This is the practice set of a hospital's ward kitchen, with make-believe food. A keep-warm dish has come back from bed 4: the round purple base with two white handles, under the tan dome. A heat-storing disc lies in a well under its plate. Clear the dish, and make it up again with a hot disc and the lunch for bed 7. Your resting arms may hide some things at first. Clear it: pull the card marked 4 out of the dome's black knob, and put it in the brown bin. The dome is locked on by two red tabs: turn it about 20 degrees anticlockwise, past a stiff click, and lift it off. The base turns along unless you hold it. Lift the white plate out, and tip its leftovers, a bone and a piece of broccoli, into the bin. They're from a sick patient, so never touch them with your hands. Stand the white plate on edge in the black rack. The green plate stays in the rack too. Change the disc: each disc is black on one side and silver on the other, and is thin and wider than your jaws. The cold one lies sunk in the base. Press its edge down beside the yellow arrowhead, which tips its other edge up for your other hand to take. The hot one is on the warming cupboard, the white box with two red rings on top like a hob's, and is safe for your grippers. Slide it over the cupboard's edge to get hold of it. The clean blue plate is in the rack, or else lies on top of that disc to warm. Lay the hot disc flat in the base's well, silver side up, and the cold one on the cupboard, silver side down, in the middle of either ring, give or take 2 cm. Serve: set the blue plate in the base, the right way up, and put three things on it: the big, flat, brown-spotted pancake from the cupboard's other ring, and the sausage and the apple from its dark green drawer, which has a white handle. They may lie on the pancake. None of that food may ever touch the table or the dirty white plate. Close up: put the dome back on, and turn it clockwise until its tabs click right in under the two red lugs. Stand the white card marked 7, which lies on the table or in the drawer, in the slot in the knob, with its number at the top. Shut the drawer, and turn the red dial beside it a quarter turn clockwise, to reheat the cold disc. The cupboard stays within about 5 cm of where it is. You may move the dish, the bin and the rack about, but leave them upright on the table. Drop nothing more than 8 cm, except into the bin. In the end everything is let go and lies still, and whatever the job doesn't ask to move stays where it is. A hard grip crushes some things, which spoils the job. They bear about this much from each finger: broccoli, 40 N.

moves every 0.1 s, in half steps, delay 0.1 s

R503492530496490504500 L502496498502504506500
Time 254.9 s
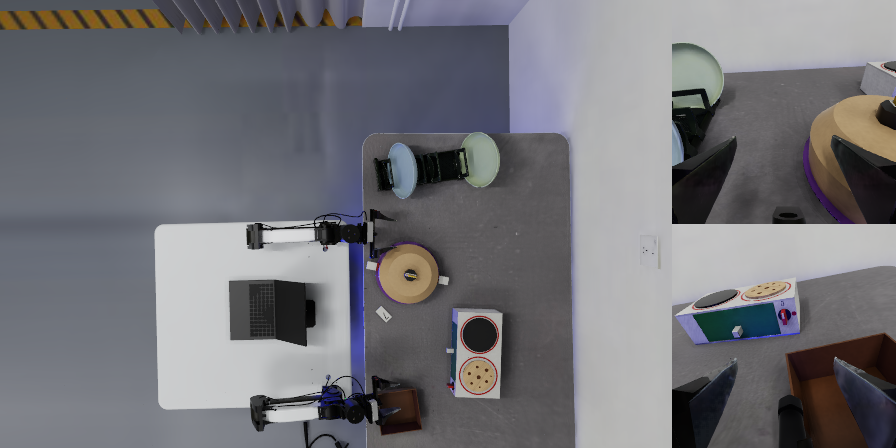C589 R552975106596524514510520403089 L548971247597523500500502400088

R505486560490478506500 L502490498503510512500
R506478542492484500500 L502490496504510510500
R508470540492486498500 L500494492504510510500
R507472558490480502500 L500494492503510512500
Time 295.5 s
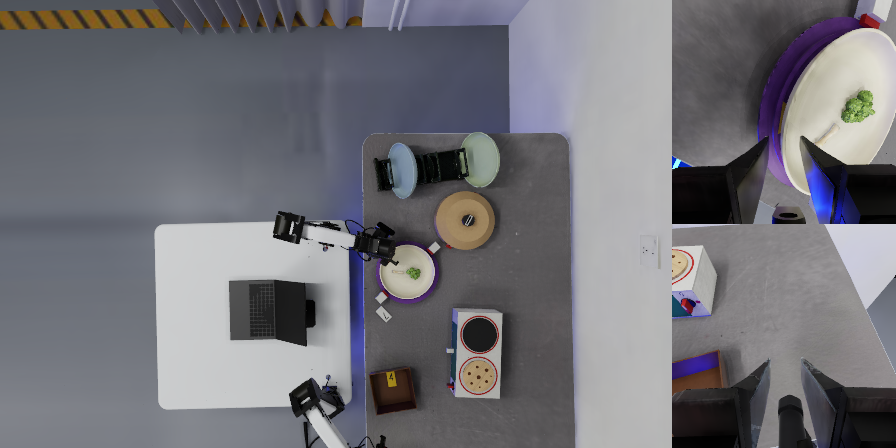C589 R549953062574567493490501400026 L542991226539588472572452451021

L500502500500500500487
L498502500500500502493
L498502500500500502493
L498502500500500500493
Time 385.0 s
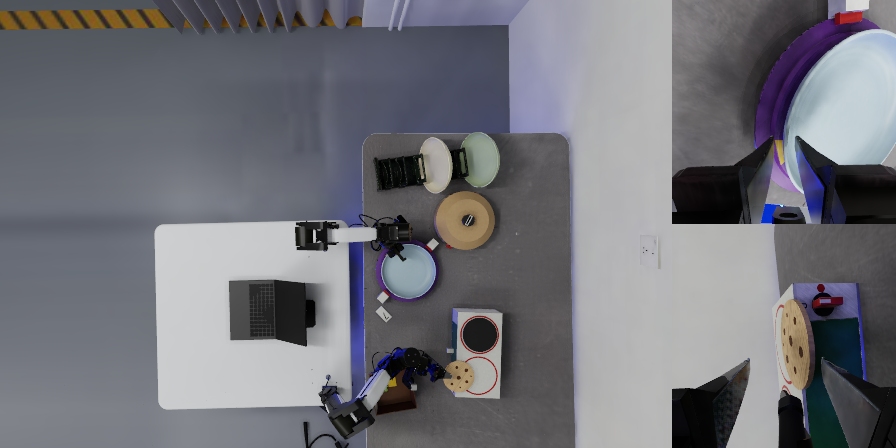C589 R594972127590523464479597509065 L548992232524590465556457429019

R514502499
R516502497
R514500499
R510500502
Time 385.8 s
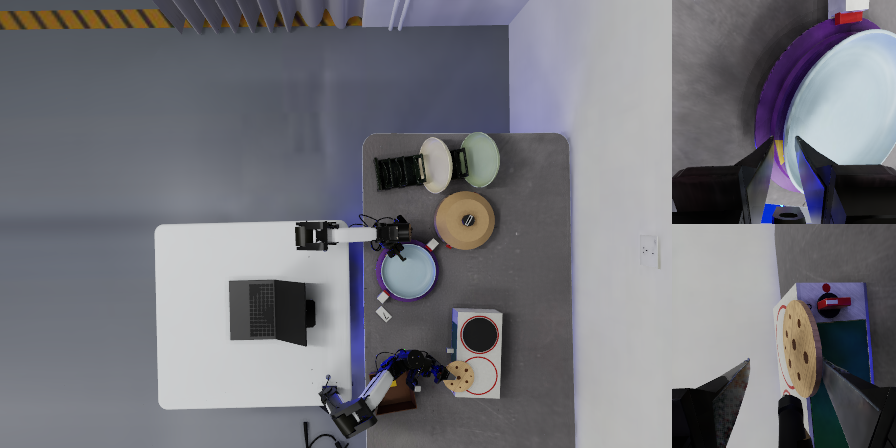C589 R597972126590523464479597509065 L548992232524590465556457429019

R502502502498496502460
R502502502500498500460
R500500500500500500468
R500502500500500500481
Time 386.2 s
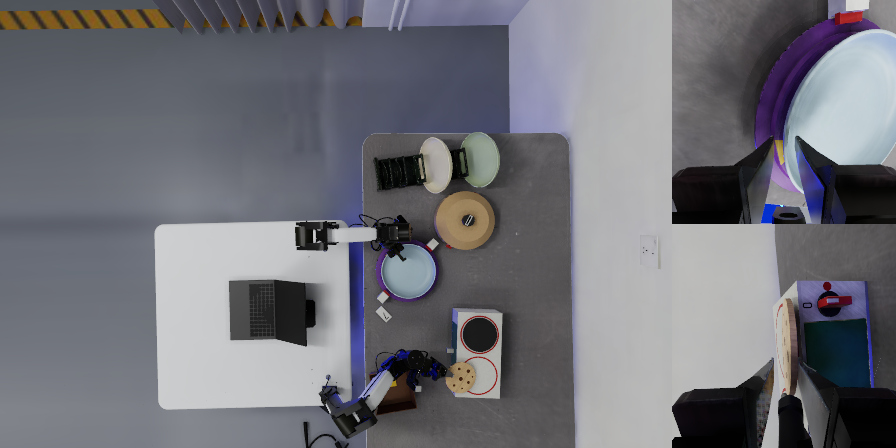C589 R597972127591523465478597508013 L548992232524590465556457429019

R500502500500500500495
R500500500500500500495
R498500500500500500495
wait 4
R500480500 L498488504
R500458500 L496478506
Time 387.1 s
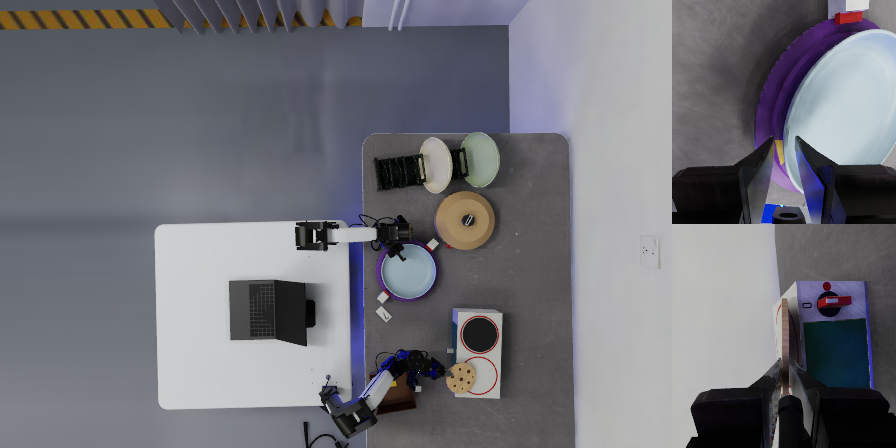C589 R597971126591524465478597508006 L548991232524590465556457429019

R491452522500486504495 L496472508
R480460543498472510495 L494474508
R473476565495466514495 L496476506
R471486571495466514495 L498478504
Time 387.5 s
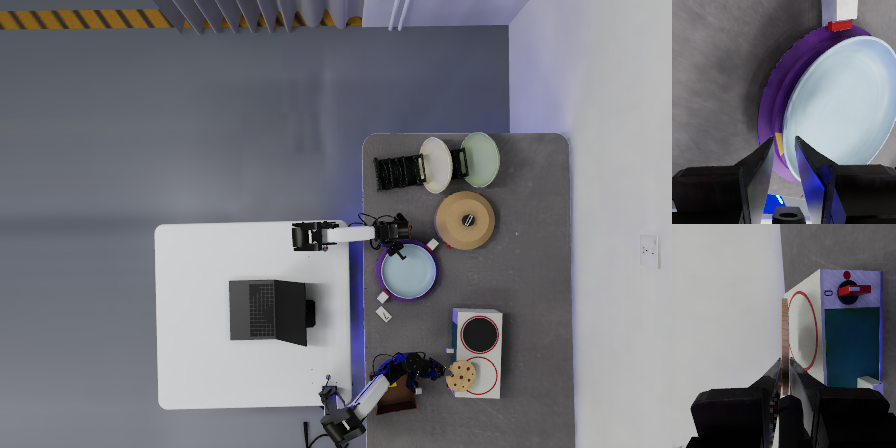C589 R593963133593527477473596504006 L547986234525591466556458429019

R473492561496472510495 L498484502
R473494559498476508495 L510480506504504500500
R471494567498478508495 L522476511508506500500
R467492575500476508495 L527474515512506499500
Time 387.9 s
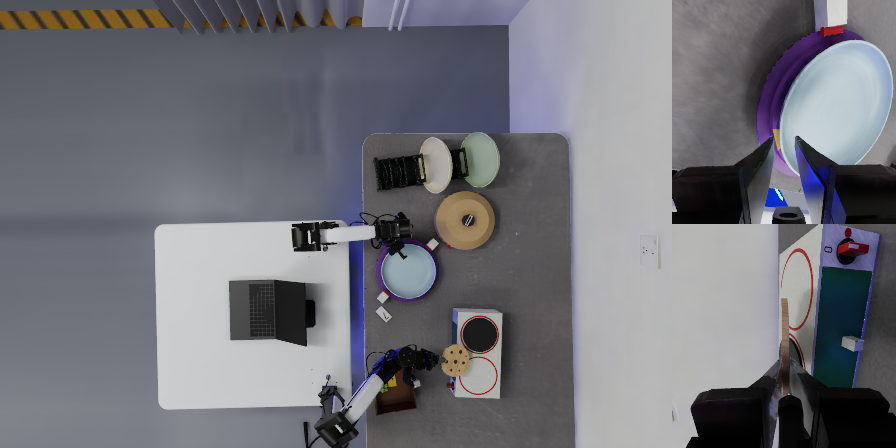C589 R588962145594533493467594496006 L549982235524591467555459427019

R480494545500484504495 L514486511508504500500
R480496543502486504495 L517486513506504500540
R476496557500484506495 L527482515508506502540
R467496575500478506495 L537478518510506500529
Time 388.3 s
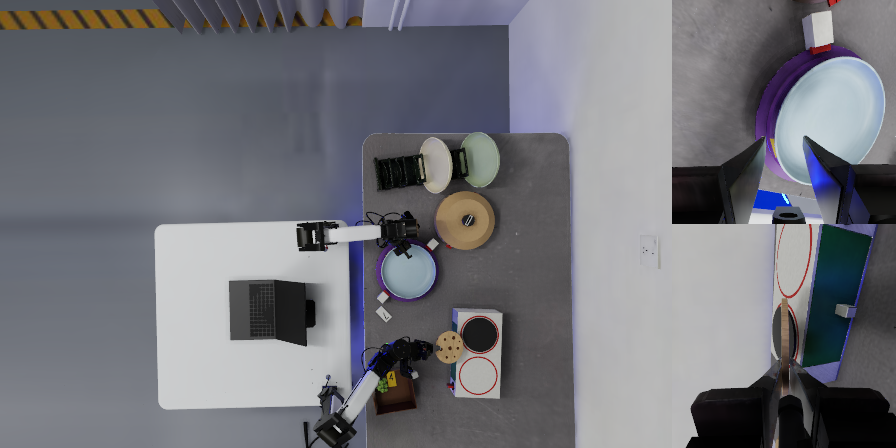C589 R583962153593536502464593492006 L553979237523593470553462424044

R480498547502486504495 L519488513508504500510
R480500545502486504495 L521488513508504500500
R476500557500484506495 L533484515508506500500
R467502575500480506495 L543480518510506498500
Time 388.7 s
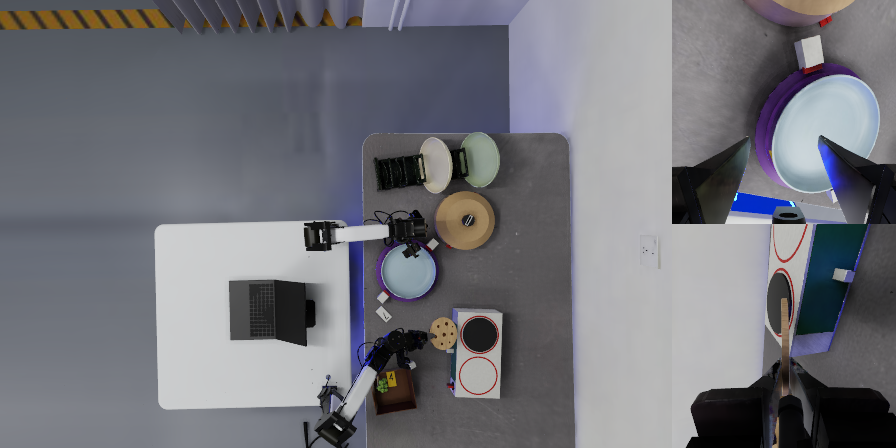C589 R578963164591540512462592487006 L558976240522594475551466421063

R478500545502488504495 L523488513506504500500
R478502545502488504495 L523490513506504500500
R476502557502484506495 L533488513508504500500
R467504573502478508495 L543486518510504500500
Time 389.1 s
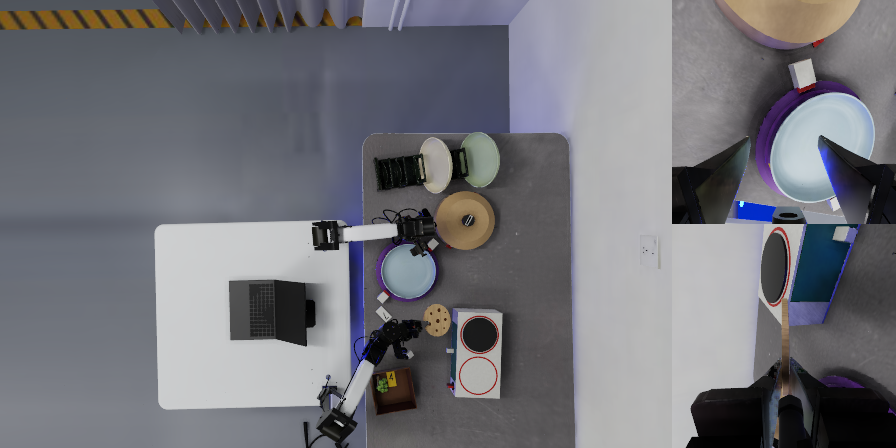C589 R572964176587544523460590482006 L566973243522595479548470417063

R480502545500486504495 L528492511506504500500
R478504545500486504495 L526494511506504500500
R473506559500482506495 L535490514506504500500
R465510575500476508495 L545488518508504500500
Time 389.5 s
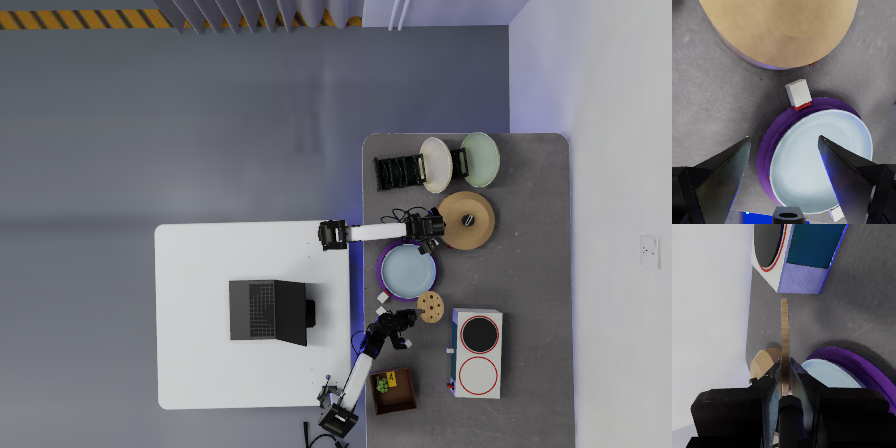C589 R568966184583547530459588478006 L571971245522596482546473415063

R478506547500486504495 L528494511506504500500
R480508545500484504495 L528496511506504502500
R476510557500480506495 L537494514508504502500
R467514571500474508495 L545492516508504500500
